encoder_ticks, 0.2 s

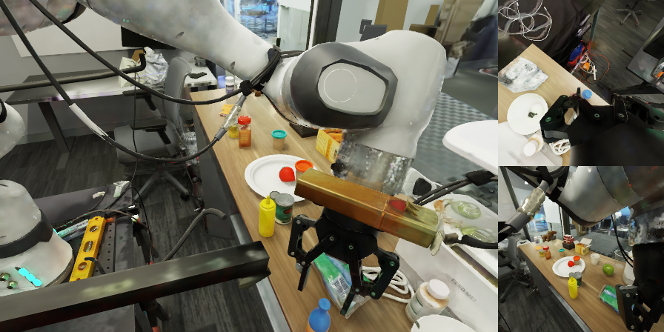R joints -20 28 -7 -89 -23 104 -58, 523 -369 131, -37 -30 -88, -64 77 0, 55. Camera 361 -532 505, 25 77 -59, 95 -31 0
1825,2368,1965,1031,1782,3231,1388,55

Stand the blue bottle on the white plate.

1822,2377,1966,1042,1786,3234,1372,55
